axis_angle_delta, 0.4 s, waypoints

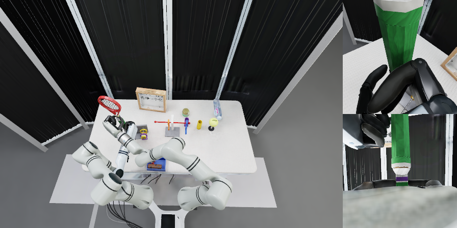R 403 289 374, 91 -17 -37, 19 98 3, 19, tips -14 99 104, -32 119 134, -29 87 77, -41 86 60, -60 81 54. L 425 288 236, 63 62 -48, 74 -66 12, 43, tips 19 91 117, 42 125 140, 36 84 80, 49 85 63, 64 81 53. Camera -173 -37 1255, 56 2 -83, 3 -100 -1

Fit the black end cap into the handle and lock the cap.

right position: 0.0 0.0 0.1; rotation: 0.63 -0.77 0.02 0.4; gripper: 0.0; thumb: 0.0 0.0 0.0; index: 0.0 -0.1 0.0
left position: -2.1 -2.0 0.3; rotation: 0.25 0.60 -0.76 0.4; gripper: 5.0; thumb: 0.0 0.0 -0.1; index: 0.0 -0.1 0.0; little: 0.0 0.0 0.0
